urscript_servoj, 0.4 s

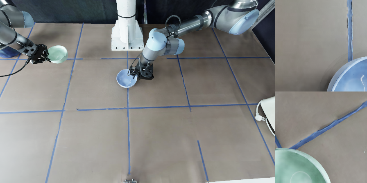R joints 46 -106 116 -67 134 -7, 293 -497 99, -21 13 -97, 83 -50 -25, 3. L joints -29 -127 -91 -110 -114 -73, 410 56 57, 0 -25 -97, -2 -97 25, 38. Camera 807 8 706, -41 7 -91, 6 100 5
servoj([0.8077, -1.8430, 2.0198, -1.1771, 2.3409, -0.1155]) # right
rq_move(245) # right
servoj([-0.5146, -2.2084, -1.5812, -1.9255, -1.9950, -1.2804]) # left
rq_move(143) # left

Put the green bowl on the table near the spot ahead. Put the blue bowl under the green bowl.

rq_move(255) # right
servoj([-0.6519, -2.0595, -1.9138, -1.7018, -2.1075, -1.1966]) # left
